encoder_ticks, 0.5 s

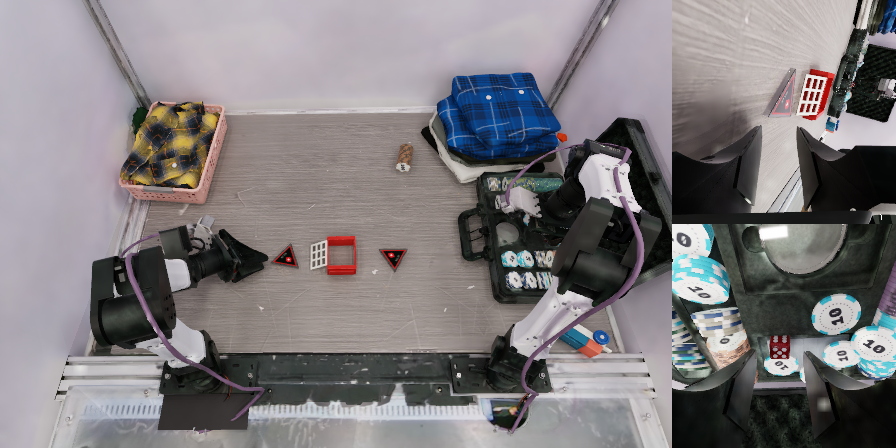R joints -25 105 82 -70 -7 -109, 299 -455 80, 0 14 -99, 99 -10 -2, 41. L joints 15 88 20 14 54 -37, 259 220 34, 55 -69 -48, 23 -42 88, 33. Camera -179 21 955, 50 2 -87, 0 -100 -2
1768,3241,2976,1253,1970,811,41,2220,3045,2276,2207,2664,1624,33

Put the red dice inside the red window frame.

1768,3245,2960,1270,1966,809,40,2408,2958,2544,1575,2753,2000,34
